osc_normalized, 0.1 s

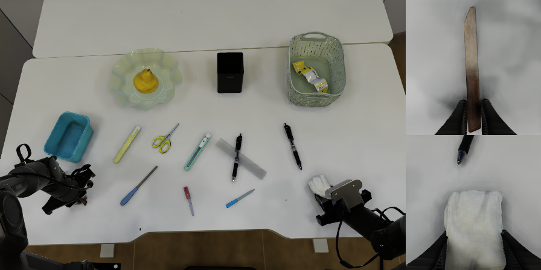R 234 -272 12, 61 33 -72, 48 -88 0, 37. L 208 381 12, 1 0 -100, 72 -69 1, 10. Camera 8 1 887, 41 6 -91, 4 -100 -5

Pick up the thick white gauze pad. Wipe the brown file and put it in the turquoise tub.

[0.005, 0.004, 0.005, -0.002, -0.011, 0.002, 1.00, 0.000, 0.000, 0.000, 0.000, 0.000, 0.000, 0.87]
